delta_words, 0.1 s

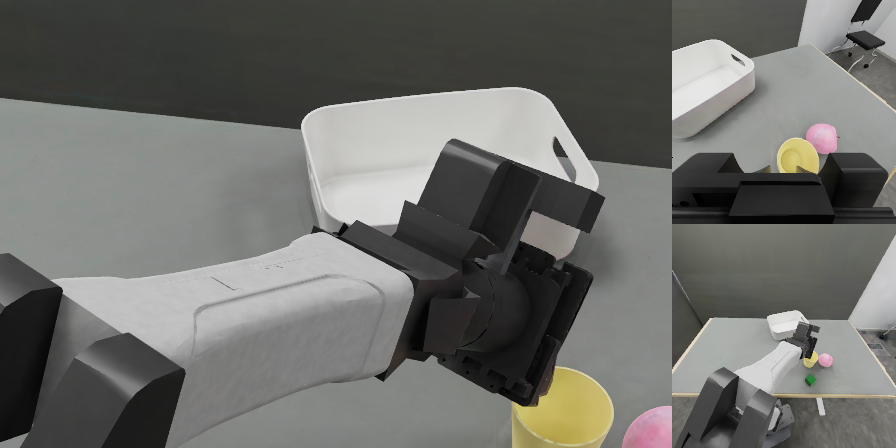R 138 550 469, 56 65 51, 74 -11 -67, 39. Camera 665, 0 65 76, 100 0 0

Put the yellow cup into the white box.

R right 6 down 18 away 11 ccw 2 open 1
